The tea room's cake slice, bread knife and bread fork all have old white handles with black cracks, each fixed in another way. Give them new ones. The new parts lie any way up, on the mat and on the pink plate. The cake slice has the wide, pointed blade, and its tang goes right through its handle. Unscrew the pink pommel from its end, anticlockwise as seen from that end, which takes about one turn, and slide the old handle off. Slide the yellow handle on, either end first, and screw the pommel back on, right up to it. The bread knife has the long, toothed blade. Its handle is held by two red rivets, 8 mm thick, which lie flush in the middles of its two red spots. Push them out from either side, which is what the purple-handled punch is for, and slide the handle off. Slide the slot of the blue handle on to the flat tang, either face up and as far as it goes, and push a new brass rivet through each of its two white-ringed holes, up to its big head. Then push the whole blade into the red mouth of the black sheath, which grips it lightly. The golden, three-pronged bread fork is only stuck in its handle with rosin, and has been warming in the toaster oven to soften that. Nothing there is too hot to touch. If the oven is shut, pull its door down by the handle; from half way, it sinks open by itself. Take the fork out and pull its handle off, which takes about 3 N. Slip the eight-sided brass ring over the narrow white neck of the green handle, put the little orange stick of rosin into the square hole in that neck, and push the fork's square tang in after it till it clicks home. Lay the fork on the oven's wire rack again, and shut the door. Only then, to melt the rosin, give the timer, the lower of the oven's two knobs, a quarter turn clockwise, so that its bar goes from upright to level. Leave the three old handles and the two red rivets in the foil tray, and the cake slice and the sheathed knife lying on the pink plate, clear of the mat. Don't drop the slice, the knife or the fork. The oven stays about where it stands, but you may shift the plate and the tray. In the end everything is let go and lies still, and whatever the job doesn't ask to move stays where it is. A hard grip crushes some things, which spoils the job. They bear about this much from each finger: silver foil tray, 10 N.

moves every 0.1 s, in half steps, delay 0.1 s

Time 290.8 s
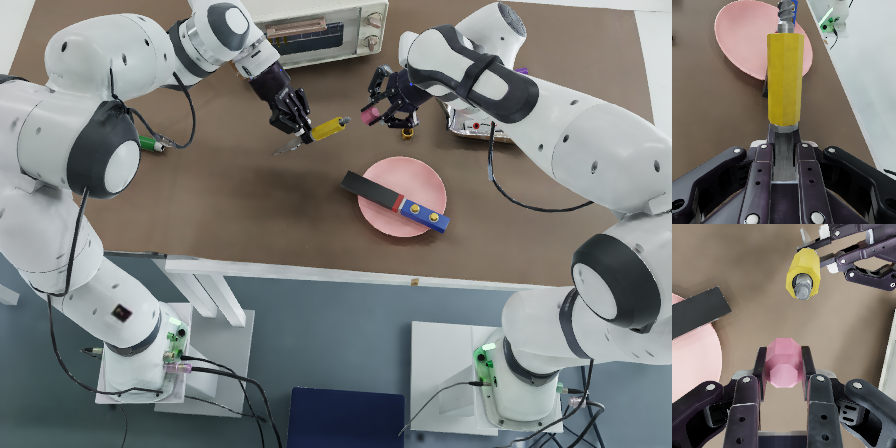C568 R520738403440580501452463579028e596644296 L493753398556565448466461414016e415650336

R480456477492506533490
R478462479494506530490 L496496498
R477468482496504528490 L496492494
R475476482496502524490 L496494494
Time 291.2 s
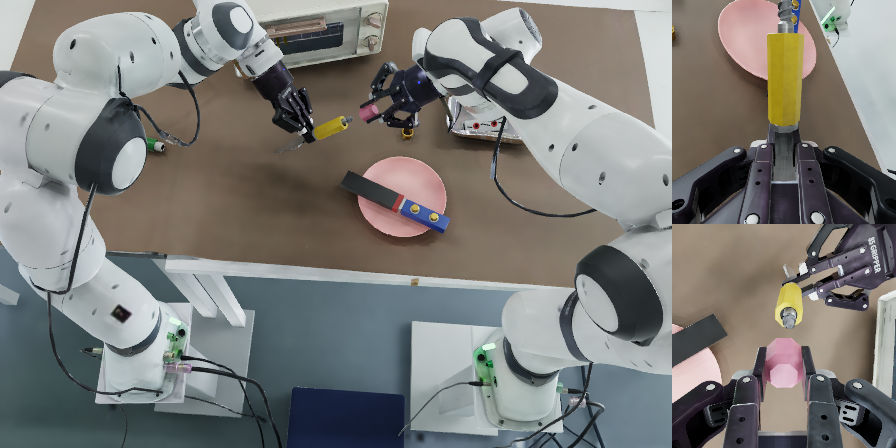C568 R518733401430572501461461583028e597644292 L493754398555565448466460415016e416651337

R475486486497500518490 L498494494
R475492490499500514490 L498496494
R473496492501500512490 L498496496
R475498494501498512490 L498496496
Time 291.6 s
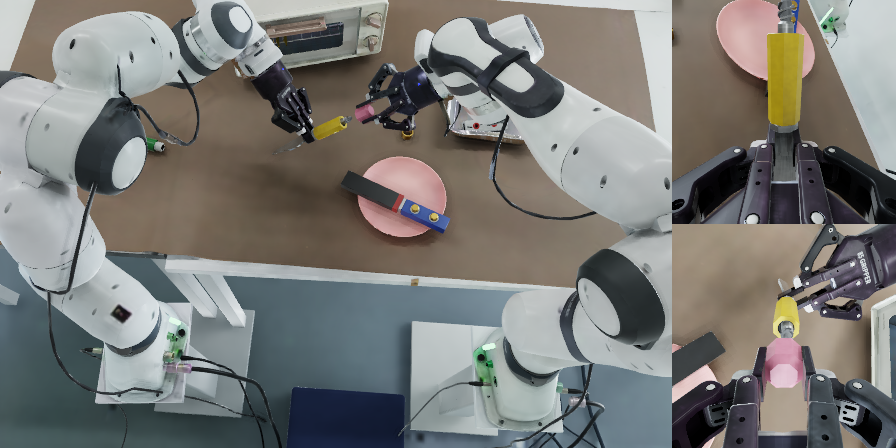C568 R516732399427568501464461585028e597644291 L493754398555565447466460415016e416651337

R478502498503498510490 L498496496
R480504499503498508490 L498496496
R482502503503498508490 L498498496
R482502505503500508490 L498500496
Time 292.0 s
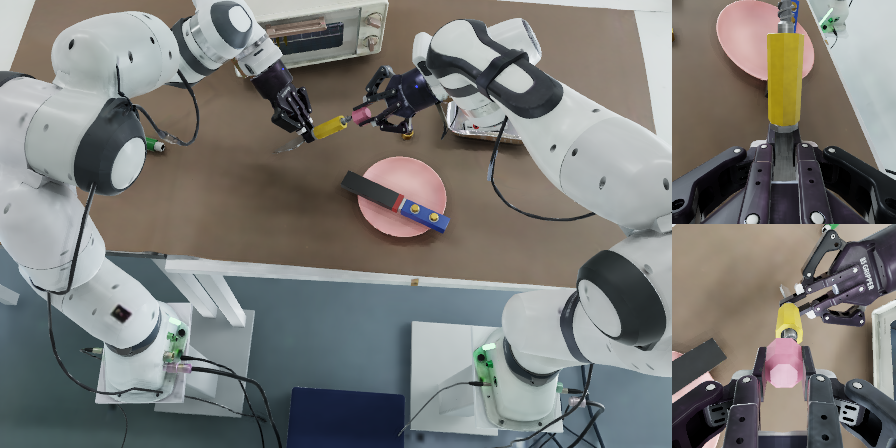C568 R515732398426568500464461585028e597644291 L493753398555565447466460415016e416650337

R482502505503500508490 L498502496
R484502505505500508490 L498502496
R484502505505500508490 L498502496
R484502507504500506490
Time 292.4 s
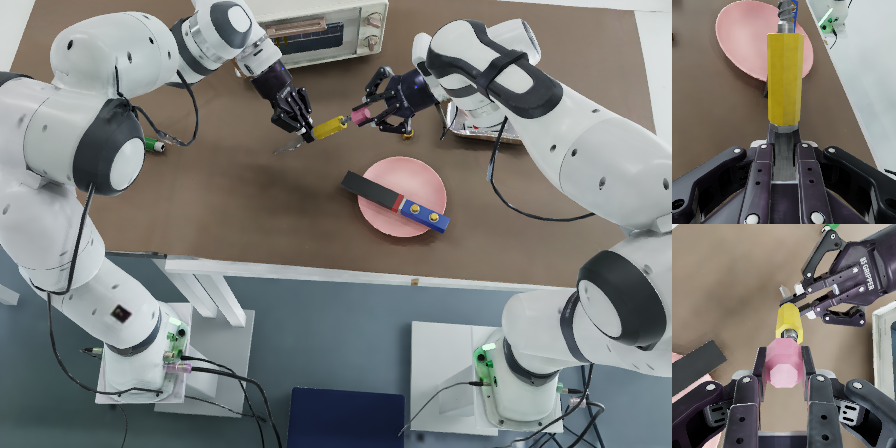C568 R514732398426567500465460585028e597644291 L493753398555565447466460415016e416650337

R488502505
R490502505
R494502504
R498502506
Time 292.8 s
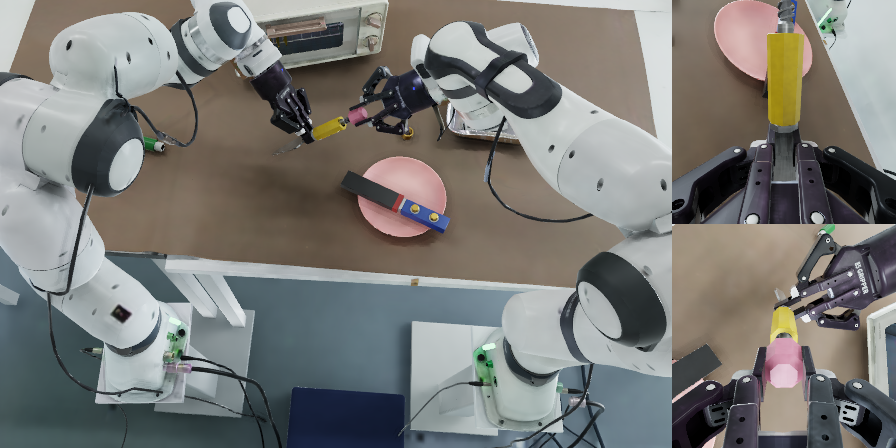C568 R513732398425566501465458584028e597644291 L493753397555564447466460415016e416650336

R500504506
R500504506
R500502506
R500500504
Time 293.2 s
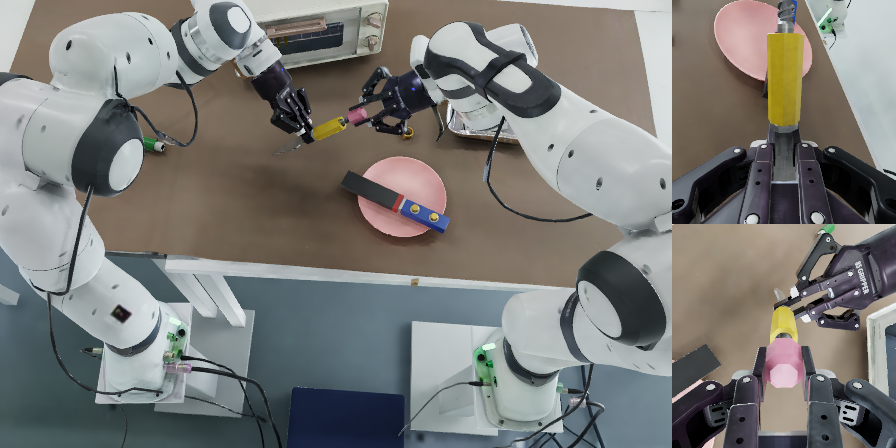C568 R513733398425566501465459584028e597644292 L493753397555564447466460415016e416650336

R500498504
R500496504
R498494504
R498494502
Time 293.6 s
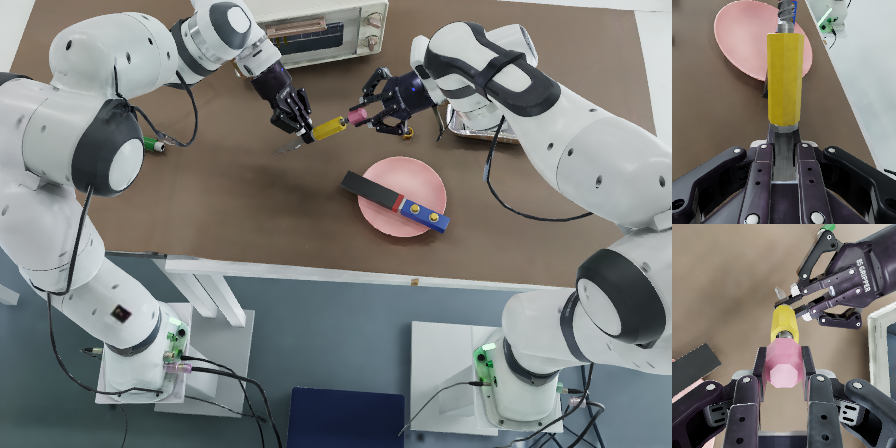C568 R513733399425566501466459584028e597644292 L493753398555565447466460415016e416650336

R498496502
hold
hold
hold
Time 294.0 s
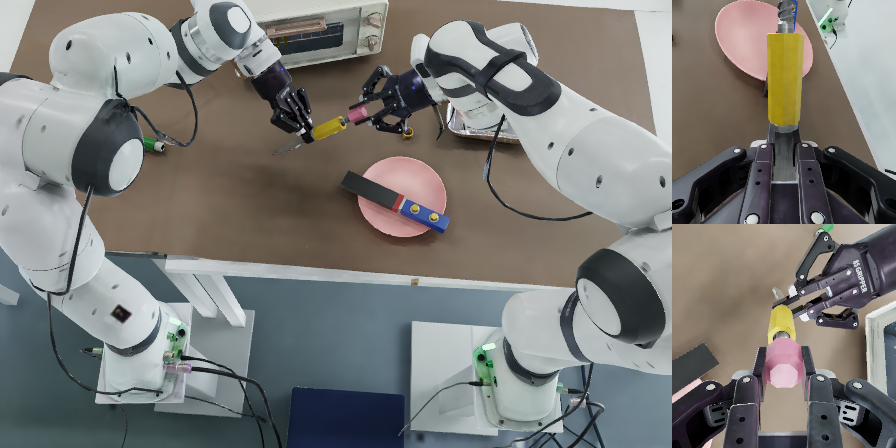C568 R513732399425566501465458584028e597644292 L493753398555565448466460415016e416650336

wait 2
R498500498
R498502496500498500490
R496502496502498500490
R496504496
R496506496
R496504498
R498504500
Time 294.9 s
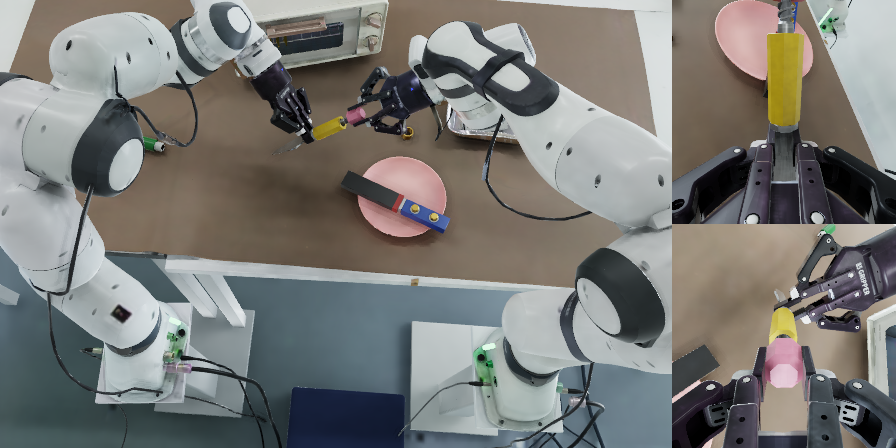C568 R512733398425566501465458584028e596644292 L493753398555565448466460415016e416650336

hold
hold
hold
hold
R500502500
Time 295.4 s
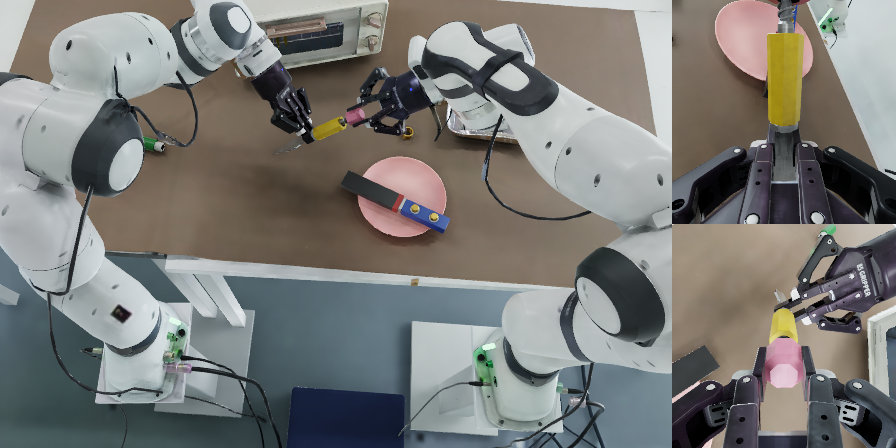C568 R512733398424565501465458584028e596644293 L493753398555565448466460415016e416650336

R500504500
R498506500
R496508498
R494508496
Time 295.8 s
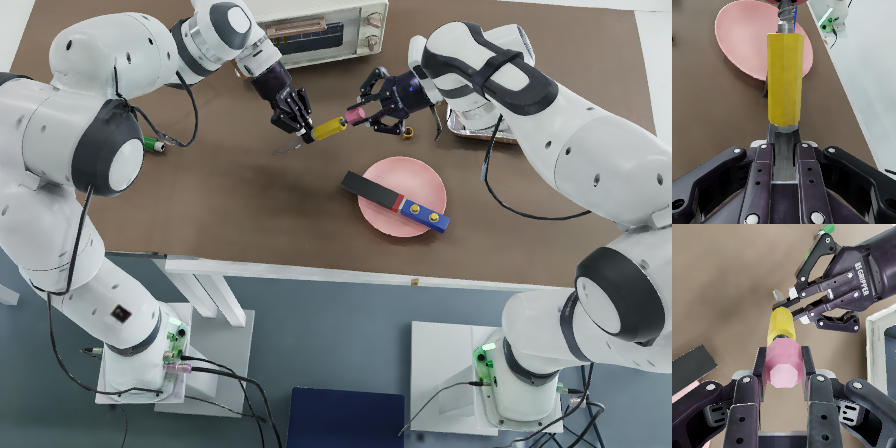C568 R512733399424565502465458583028e596644293 L493753398555565448466460415016e416650336

R494508496
R492510497
R490510497
R488512497
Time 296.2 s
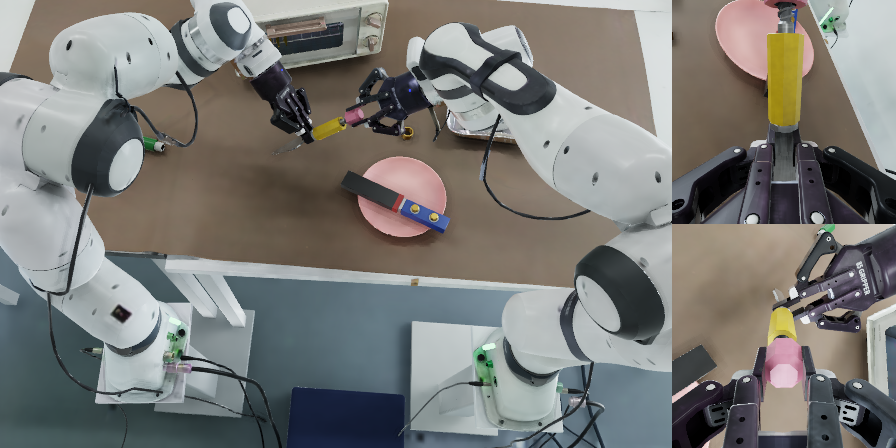C568 R511734399424566502465457583028e596644294 L492753398555565448466460415016e416650336

R486512497
R488510497
R490506499
R492504499
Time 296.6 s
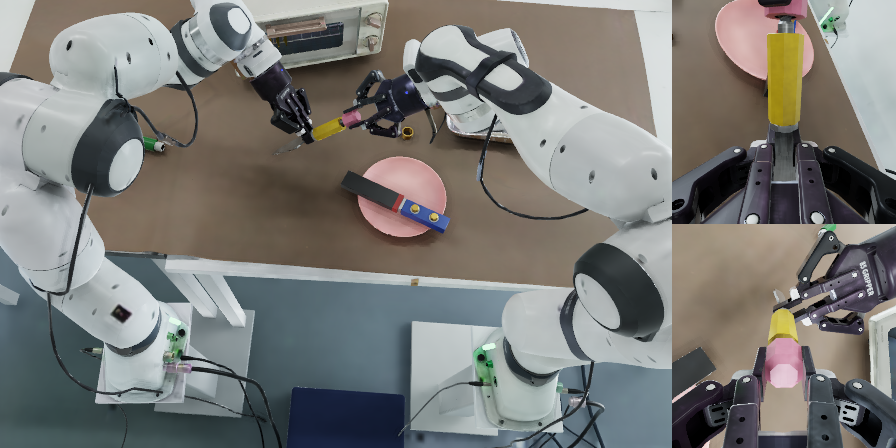C568 R510735399425566502465458584028e596644294 L493753398555565448466460415016e416650336

R494502498
R494502498
R494502498
R494502498
R496502498
R496502498
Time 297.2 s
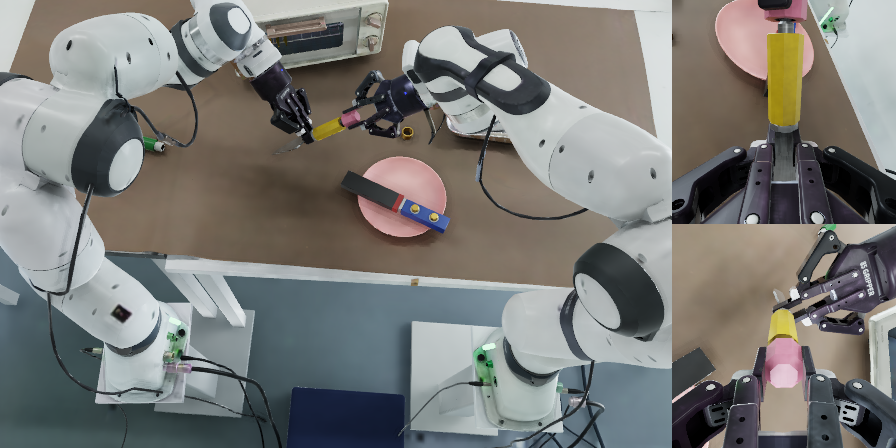C568 R510736399425566502465457583028e596644295 L493753398555565448466460415016e416650336

R496502498
R496502498
R498502496
R498502496
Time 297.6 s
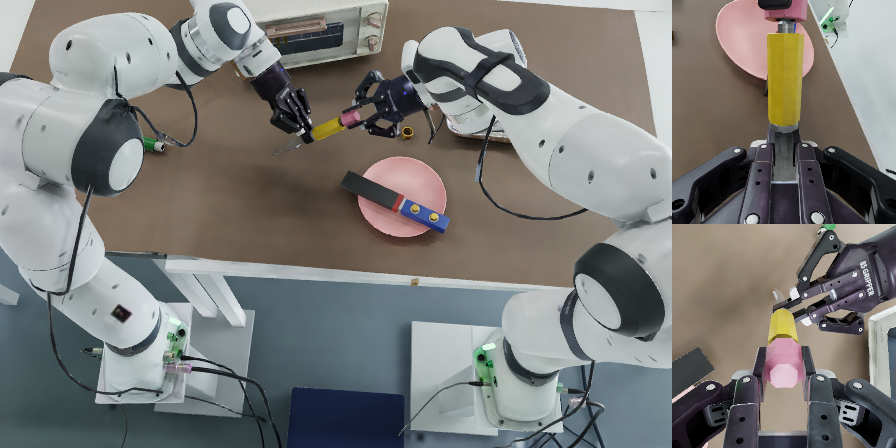C568 R510736399425566502465457583028e596644295 L492753398555565448466461415016e416650336

R498502496
R498502496
R498502496466528500490 L504498500504496500490
R498500498430558501490 L504498502510492499490
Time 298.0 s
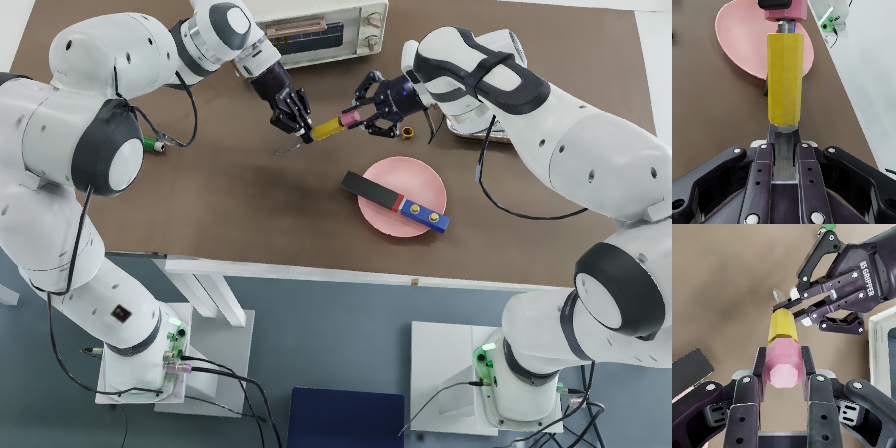C568 R510736399424566502467459585028e596644295 L492754398555565448466460415016e415650336

R498500496402582501490 L506496502516486499490
R498500498394590502490 L506496502522482498490
R500500496418570500490 L506494498518482499490
R500498496416572500490 L508494495518480499490
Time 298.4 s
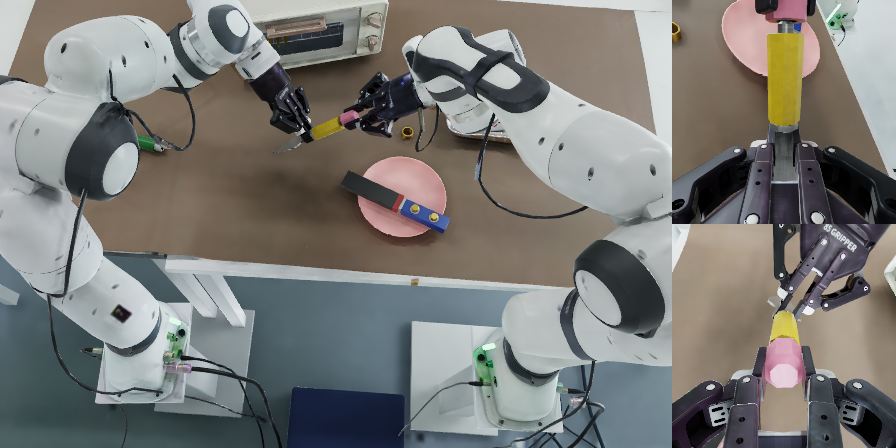C568 R509736399424565501506505600028e596644296 L492754399557568454469466411016e414649333

R502496498406580501490 L510494495518478497490
R504496498392592500490 L512494497520476497490
R504498498390594500490 L512494497522476496490
R502498498418570500490 L510494495516480497490
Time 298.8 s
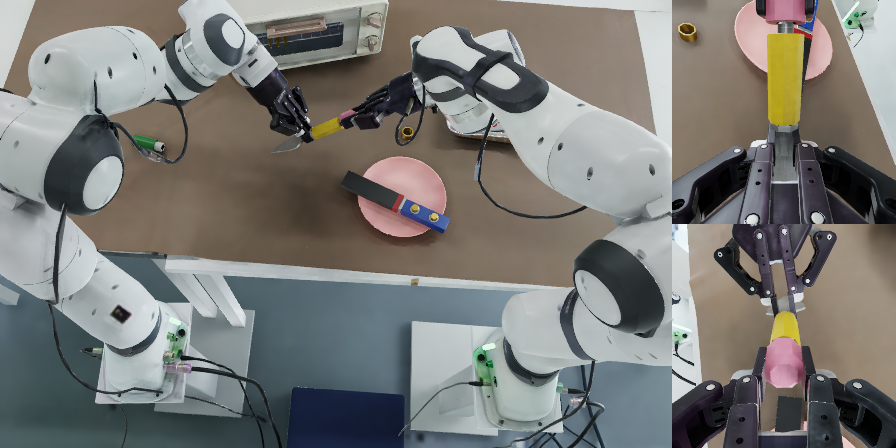C568 R509736399423564502544550575028e596644296 L492754399560571464475474407016e411647328

R502496498416572500490 L510492495516480497490
R504496498406578499490 L512492495518480497490
R504496500392592500490 L514492497520478497490
R504496498384596500490 L514490497522478496490
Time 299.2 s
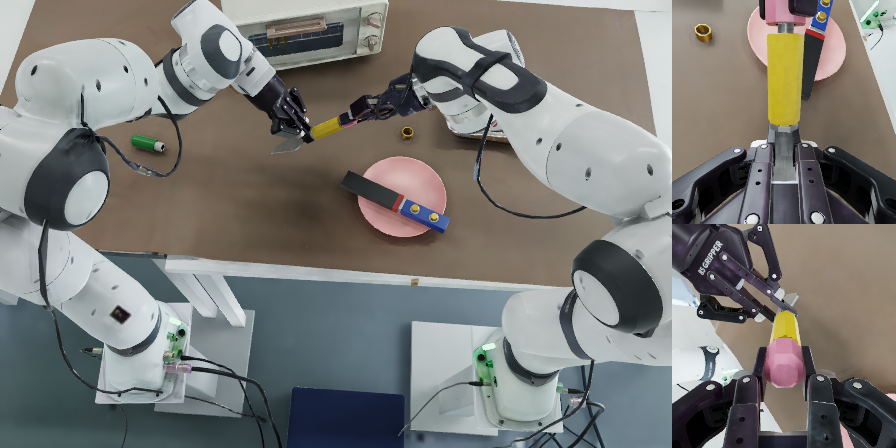C568 R509736399423564503563575523028e596644296 L493754399562574473482481404016e408645323

R504496496384596500490 L512490495522478496490
R502494496414570500490 L510490493518482497490
R502494494412570500490 L509488491518482497490
R502494494404578501490 L510488493518482497490
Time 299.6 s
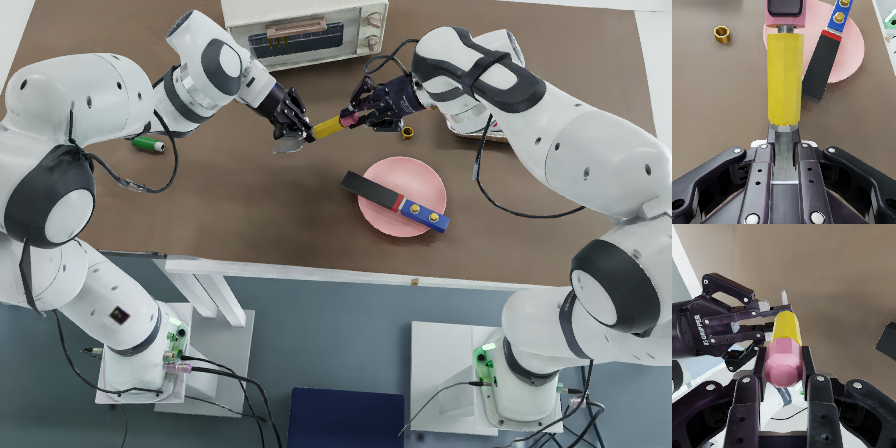C568 R509737399423564504557571459028e595644296 L493754400564575484489489401016e406644318

R504494496390590502490 L510488493520480497490
R504494494384596502490 L510486493522480498490
R502494494382598502490 L508486493524480498490
R501494492380598503490 L508484493524480498490
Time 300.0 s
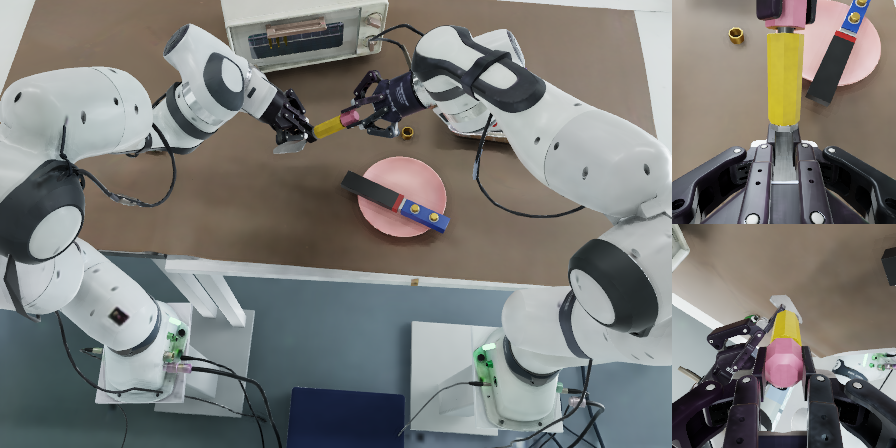C568 R509737399424565504522533408028e595644296 L494754400565576496497497400016e404644314

R501492492380600503490 L507484491524480496490
R501492492382596504490 L507484491524480496490
R501492490414570502490 L505484492518486497490
R501492490412572502490 L505482492518486499490
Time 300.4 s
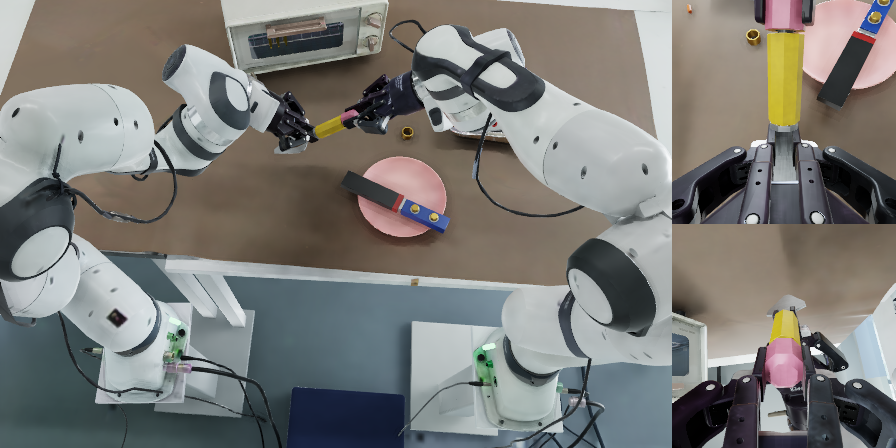C568 R509737399425566504476477406028e594644296 L494754400565575509506507400016e403644310

R499492492406580503490 L506482494518486499490
R501492492392592504490 L506482494522482498490
R501492490386598504490 L506482494522482498490
R501492488382600502490 L503482492524482498490
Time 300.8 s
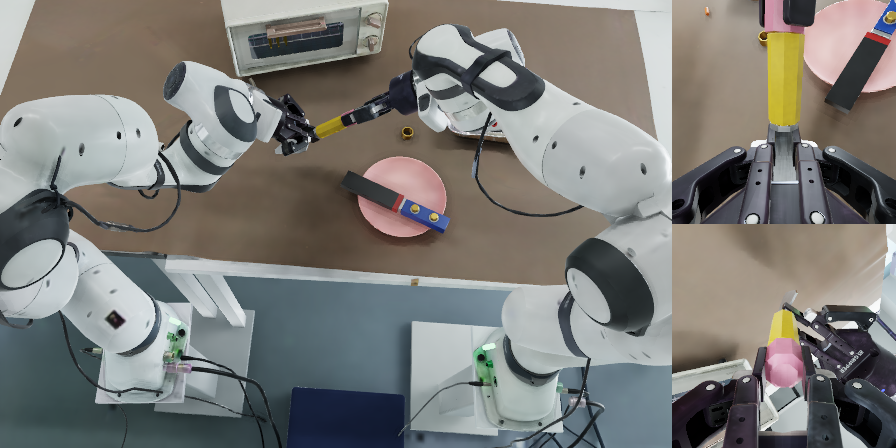C568 R509737400425566503443438446028e594645296 L494754400564574520513515402016e402644309

R499490488416570502490 L503480492516488499490
R499490488450542502490 L503480492512492499490
R501488488476520500490 L505480492506496498490
R501488488488510501490 L505480492506498498490
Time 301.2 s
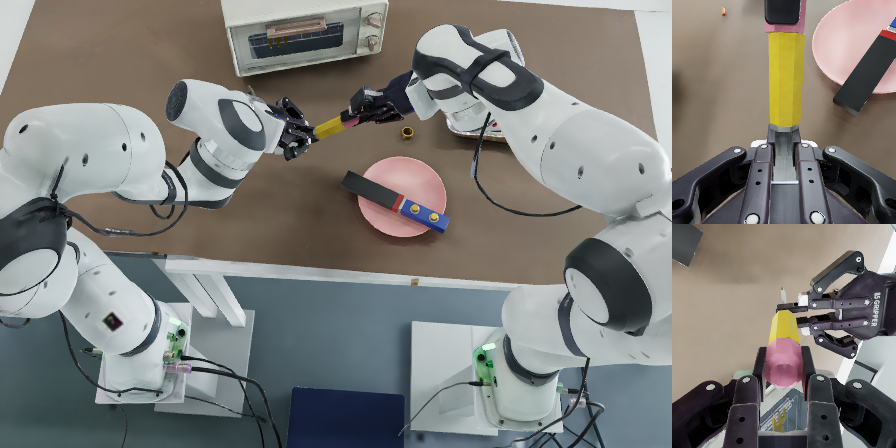C568 R509737400425566503434426487028e594645296 L494754400563573527517520404016e403644308

R501488488492506501490 L505480492
R501488488494504500490 L507480491
R501490488 L507482491
R501490490 L507482491
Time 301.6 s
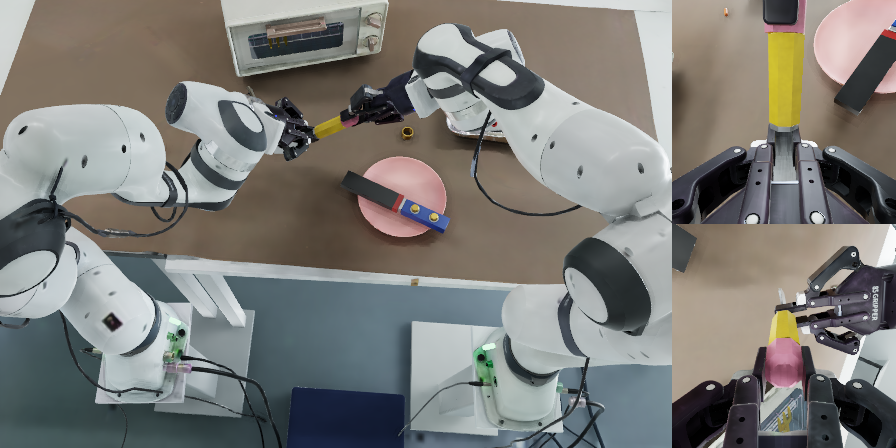C568 R509737400424565502435425490028e594645296 L494754400562573529519522404016e402644308

R503492490 L508484493
R503492490 L510486493
R503494490 L510486493
R505494490 L512486493
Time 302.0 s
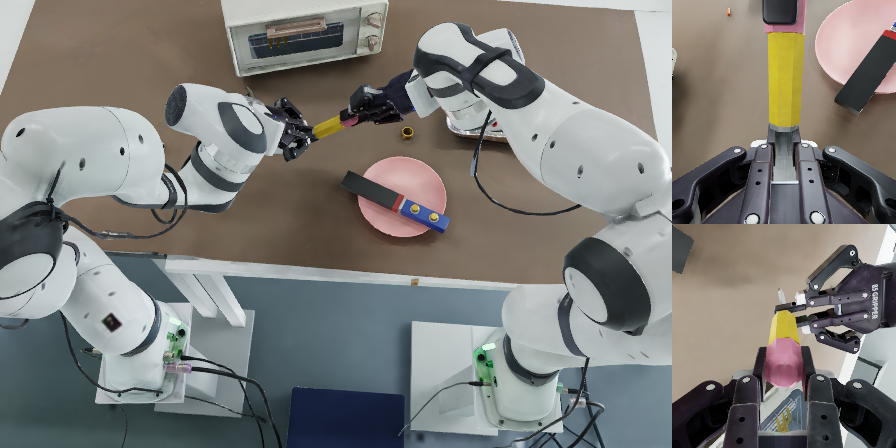C568 R509736400424565502435424490028e594645296 L494753400562573529519522404016e402644307

R505494490 L512486493
R505494490 L512488493
R505494490 L512488493
R505494490 L512488493
R505494490 L512488493
R505494490 L510488493
R502498496 L504494498500502498490
R498500500500500500490 L498500500500500500490
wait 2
R500500500500500500518
R500500500500500500518
R500500500500500500518
